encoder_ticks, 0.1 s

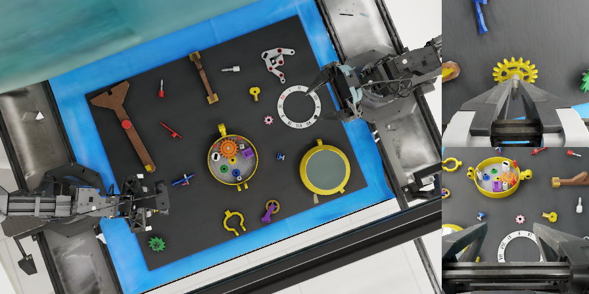R joints 6 -66 69 -7 32 8, -4 -247 204, -1 82 -57, 100 2 0, 56. L joints -24 -21 64 3 30 -16, -87 254 64, -10 -29 -95, -98 18 4, 8. Camera -108 43 1361, 7 -2 -100, -35 -94 0
2113,1293,2836,1971,2409,2141,56,1776,1804,2772,2086,2390,1866,8

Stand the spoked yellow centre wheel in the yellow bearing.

2113,1293,2836,1971,2409,2141,56,1776,1798,2773,2086,2388,1867,0
